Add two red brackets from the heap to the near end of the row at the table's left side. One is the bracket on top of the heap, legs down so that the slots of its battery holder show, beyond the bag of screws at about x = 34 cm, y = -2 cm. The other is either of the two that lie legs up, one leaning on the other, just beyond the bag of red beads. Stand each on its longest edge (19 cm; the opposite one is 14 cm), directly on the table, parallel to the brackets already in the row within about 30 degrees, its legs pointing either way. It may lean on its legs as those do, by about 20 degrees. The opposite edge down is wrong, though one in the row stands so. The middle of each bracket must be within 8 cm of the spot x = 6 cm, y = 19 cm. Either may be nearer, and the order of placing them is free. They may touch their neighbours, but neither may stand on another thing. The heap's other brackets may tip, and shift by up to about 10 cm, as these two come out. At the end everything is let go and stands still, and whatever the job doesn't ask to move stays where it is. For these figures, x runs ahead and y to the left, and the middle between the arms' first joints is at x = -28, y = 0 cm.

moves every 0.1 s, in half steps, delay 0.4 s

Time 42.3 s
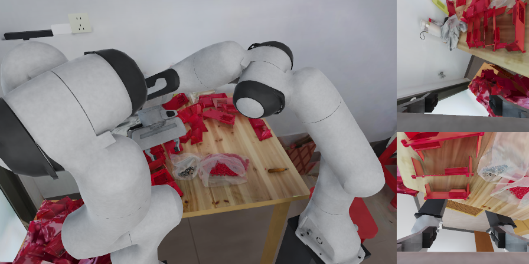C539 R466677441535574443584501554078e536585412 L399662423461574555545567441077e453555332

hold
hold
hold
hold
hold
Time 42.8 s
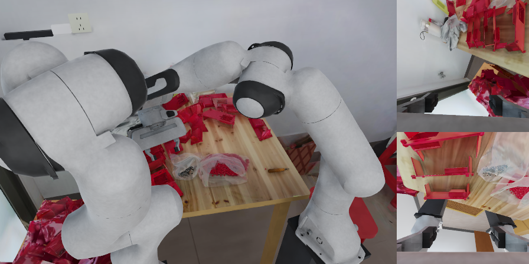C539 R466677441535574443584501554078e536585412 L399662423461574555545567441077e453555332

hold
hold
hold
hold
hold
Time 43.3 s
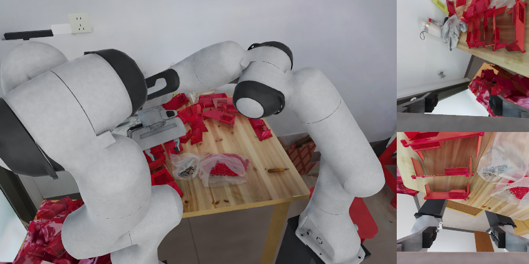C539 R466678441535575443584501554078e536585412 L399662423461574555545567441077e453555332

done
